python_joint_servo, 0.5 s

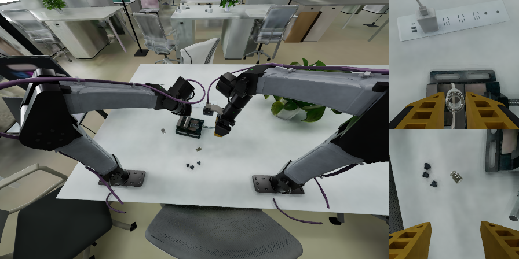R joints 41 97 80 -68 -29 -33, 189 -77 148, -27 41 -87, 92 -17 -36, 49. L joints -46 99 69 -27 -17 -29, 332 74 118, 57 -17 -80, -23 -97 5, 18. Camera -79 2 554, 55 4 -83, 4 -100 -2
right.servo_j([0.719, 1.697, 1.389, -1.182, -0.505, -0.581])
right.gripper.move(0.049)
left.servo_j([-0.805, 1.721, 1.201, -0.469, -0.296, -0.498])
left.gripper.move(0.018)

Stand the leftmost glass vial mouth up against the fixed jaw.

right.servo_j([0.883, 1.739, 1.329, -1.039, -0.363, -0.887])
right.gripper.move(0.050)
left.servo_j([-0.799, 1.748, 1.199, -0.486, -0.319, -0.493])
left.gripper.move(0.014)
